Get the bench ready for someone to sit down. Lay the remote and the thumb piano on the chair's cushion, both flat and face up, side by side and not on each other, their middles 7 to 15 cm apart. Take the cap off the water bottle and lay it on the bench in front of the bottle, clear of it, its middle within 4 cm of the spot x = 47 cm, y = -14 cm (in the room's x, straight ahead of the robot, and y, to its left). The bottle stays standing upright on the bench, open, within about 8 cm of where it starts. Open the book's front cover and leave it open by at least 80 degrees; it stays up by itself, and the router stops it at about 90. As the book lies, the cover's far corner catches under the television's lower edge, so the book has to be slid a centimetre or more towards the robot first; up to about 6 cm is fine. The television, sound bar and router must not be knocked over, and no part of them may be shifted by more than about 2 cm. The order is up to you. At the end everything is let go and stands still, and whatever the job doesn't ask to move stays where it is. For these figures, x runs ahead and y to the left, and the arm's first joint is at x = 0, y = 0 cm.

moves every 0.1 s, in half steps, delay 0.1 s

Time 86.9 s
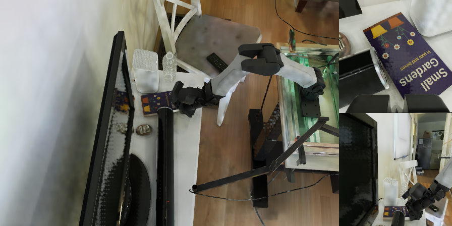C563 R514826417442578524537499593000

R493514521
R494514513
R496516512
R498512512
R498504512500502500500
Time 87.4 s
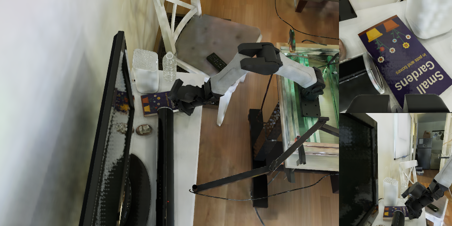C563 R513826419442578524538500592000

R500492512
R498482510499502504500
R498474512
R498466514499502506500
R497458516501504506500
R497448518501504508500
R495438517500504510500
R493430519500504512500
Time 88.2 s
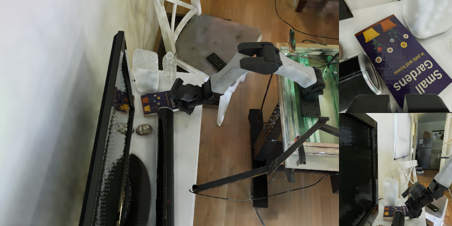C563 R513826420442578525539500592000

R493428519500504512500
R491430519500504512500
R491432519500504512500
R493434519500504512500
R495446515500502510500
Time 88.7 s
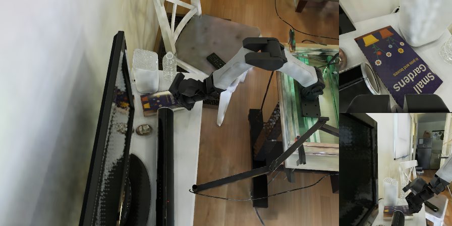C563 R512819422440575526541501591000

R498456512501502508500
R498466510501502506500
R499470508
R499470508
R499470508
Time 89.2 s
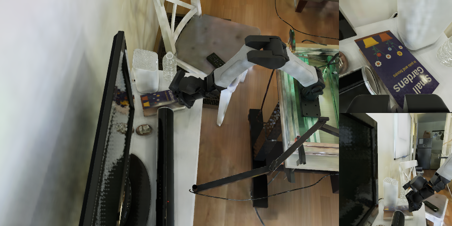C563 R512816423439574526541502591000

R497472508
R495478505
R496488501
hold
R503506496
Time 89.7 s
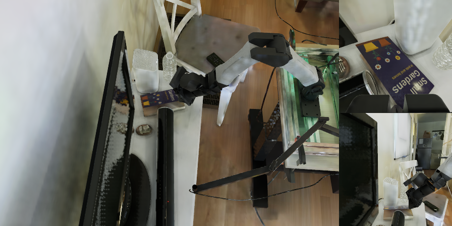C563 R511812424437573527542503591000

R503504496
R500504498
R498502498
R496500497
R496500497
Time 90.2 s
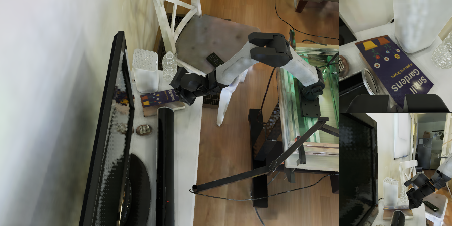C563 R512812424437573527542502591000

hold
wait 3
R507492497526488500500
R513482496553478500500
R517486497575468498500
R511486494586460496500
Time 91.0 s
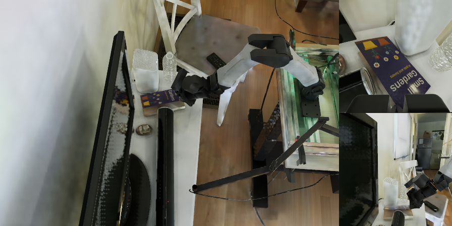C563 R514813425436569533537491592000

R498484500587460498500
R496492512589462498500
R508514515590464492500
R522538514592464483500
R531546509584466479500
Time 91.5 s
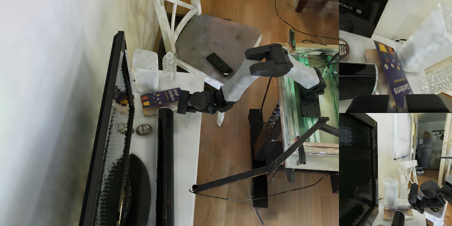C563 R513809422425549545514446583000

R529542507578468480500
R523534506565472486500
R520530503555476489500
R520528503540484490500
R518528501530488489500
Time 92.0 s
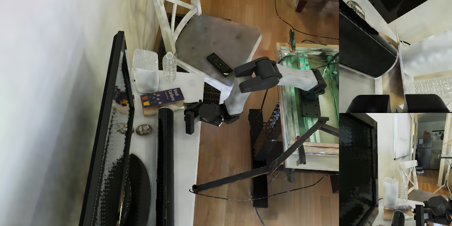C563 R517816423420537547495417556000

R516524499520492491500
R516524499513494492500
R516526499510496491500
R519530497508498491500
R521534497506498491500
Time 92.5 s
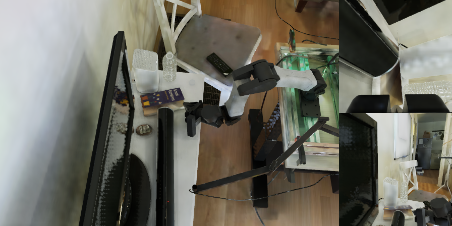C563 R516815424418533547493413548000

R521536497506498491500
R518532499504498490500
R512518500503500492500
R502504500
hold
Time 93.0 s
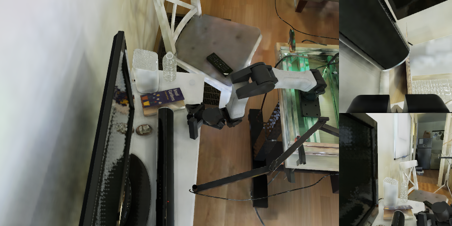C563 R519819423419535548489412546000

hold
R487498504500502502500
R478500511499504504500
R469498515499504508500
R466500521499506508500
R466500523497506508500
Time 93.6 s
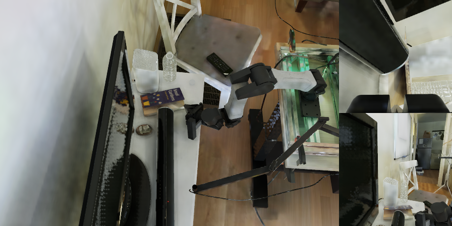C563 R517819423419534548491412546000

R465498529496508510500
R466498533496508510500
R469500531497508508500
R478502525497506506500
R485500518
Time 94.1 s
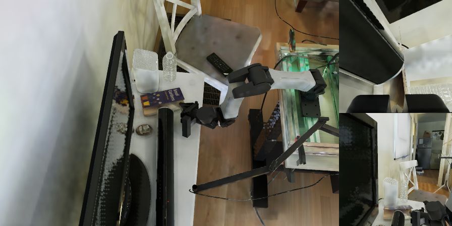C563 R512819426419530550497412547000

R490500515
R492502515
R497500518485510495500
R501498520469516489500
R500480524463518488500
R488448522461520494500
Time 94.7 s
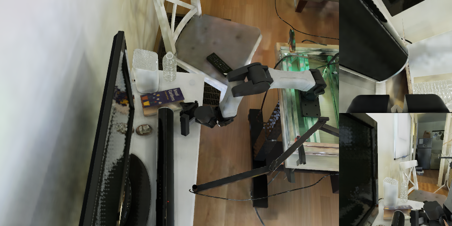C563 R513822429424538552494416554000

R480432523460518499500
R482438523460518498500
R486450526462516496500
R485454530462516496500
R482452534464518496500
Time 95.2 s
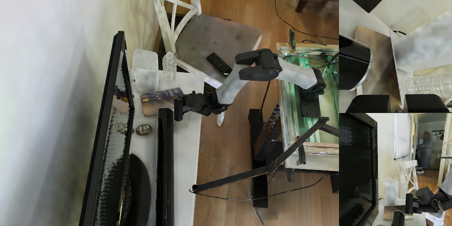C563 R511814433431549553500426568000

R482450538464518496500
R475446541466518498500
R473446542467516501500
R473452540471514503500
R478456537475512504500
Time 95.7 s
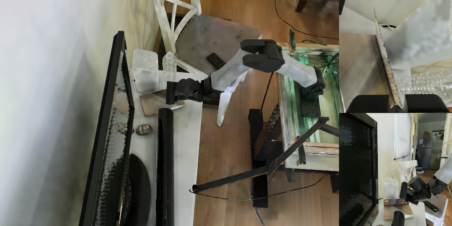C563 R508809442439559552507438578000

R479456531479510505500
R475454528483508507500
R479456519487506508500
R482460509489504508500
R486464502491502507500
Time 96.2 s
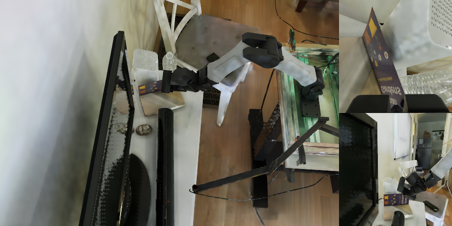C563 R507808448442563551511444582000

R486464500493500507500
R484462501492500509500
R482462501492500509500
R504456474485506508514
R529452448477512506507
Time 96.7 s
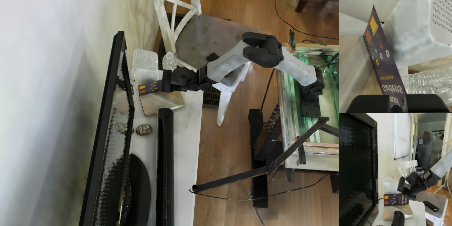C563 R507808447443565550511446584000

R519456410464516508517
R512478378456516507506
R500504352451512504526
R491512343447510503513
R485506354449512504522
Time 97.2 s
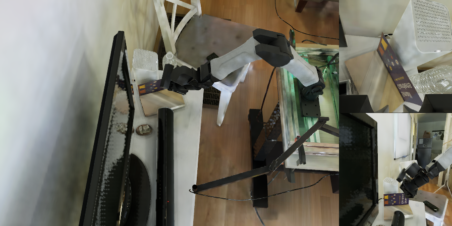C563 R505797431441570540523467591030

R481502365452512506511
R486508386461510504516
R494520402467506501507
R504532424476504496510
R506538440481504493500
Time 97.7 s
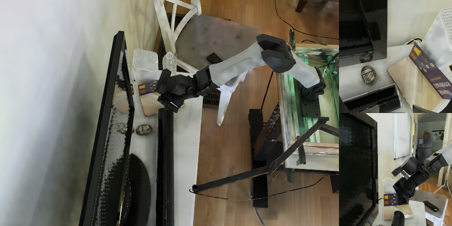C563 R499791408435572524531495595057

R511542459489502492500
R510546473493500491500
R515552480498498489500
R517552484500498488500
R515552484500498488500
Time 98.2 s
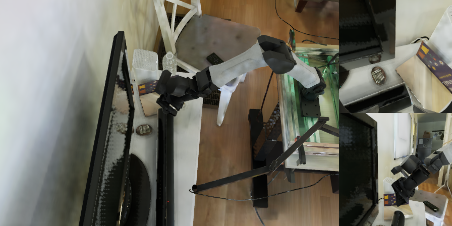C563 R498789405435573522533501595059

R514550486502498490500
R514546486502498490500
R512532490501498494500
R507516497
R502504502
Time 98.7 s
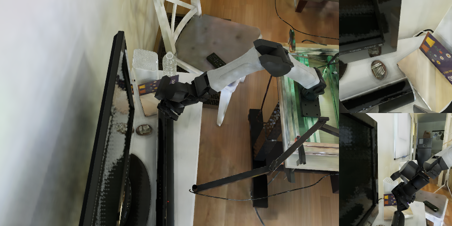C563 R500795403438576521531499595059

R501502504
R501502504
R501502504
R501502504
R501502504
R501502504
hold
R498496502
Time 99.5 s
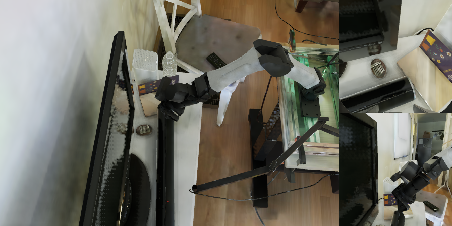C563 R500796403439576521531499595059

R496494499
R494494499
R494494499
R494494499
R496494499
R498494500
